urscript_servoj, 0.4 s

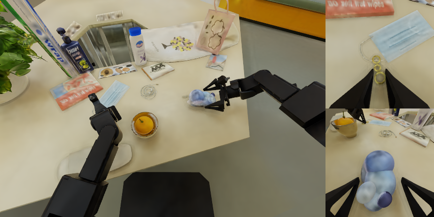R joints -43 33 52 -50 -5 67 -21, 578 -182 36, 7 84 -54, 100 -8 0, 99. L joints 0 -9 -14 98 2 50 -62, 488 277 14, 49 33 -80, 57 -82 0, 27. Torso joints 52. Base. Camera 219 23 549, 50 0 -86, 0 -100 0
servoj([-0.7523, 0.5842, 0.9080, -0.8784, -0.0822, 1.1756, -0.3632]) # right
rq_move(3) # right
servoj([-0.0086, -0.1564, -0.2499, 1.7185, 0.0384, 0.8660, -1.0822]) # left
rq_move(186) # left
set_torso([0.052])
set_base([0.000, 0.000, 0.0000])

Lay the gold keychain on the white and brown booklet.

rq_move(0) # right
servoj([-0.0088, -0.1564, -0.2531, 1.7209, 0.0384, 0.8660, -1.0873]) # left
rq_move(202) # left
set_base([0.000, 0.000, -0.0007])
